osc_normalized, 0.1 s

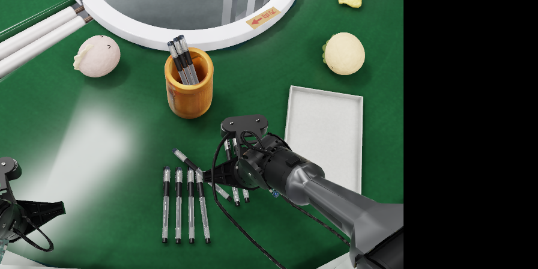R 334 -102 33, 27 5 -96, -14 99 2, 9. L 227 286 76, 23 12 -97, -30 95 5, 9. Camera 7 -9 850, 45 -1 -89, 0 -100 2

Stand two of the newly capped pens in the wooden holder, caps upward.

[0.001, 0.000, -0.018, 0.000, 0.000, 0.000, 0.91, 0.000, 0.000, 0.000, 0.000, 0.000, 0.000, 0.78]
